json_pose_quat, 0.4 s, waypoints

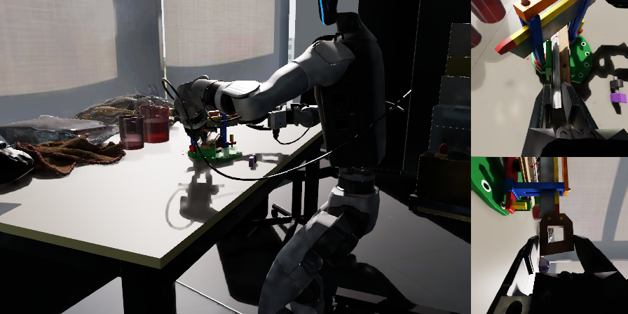R 298 -102 99, 96 26 0, 0 -1 100, 52. L 337 113 62, 24 -67 -71, -94 -35 1, 13. Camera -254 1065 312, 44 -86 -26, -89 -46 0
{"right": {"position": [0.298, -0.102, 0.099], "rotation": [0.426, 0.432, 0.561, 0.563], "gripper": 0.052}, "left": {"position": [0.337, 0.113, 0.062], "rotation": [0.223, 0.759, -0.527, 0.312], "gripper": 0.013}}

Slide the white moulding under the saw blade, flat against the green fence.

{"right": {"position": [0.298, -0.102, 0.098], "gripper": 0.012}, "left": {"position": [0.338, 0.114, 0.060], "rotation": [0.218, 0.759, -0.529, 0.311], "gripper": 0.028}}
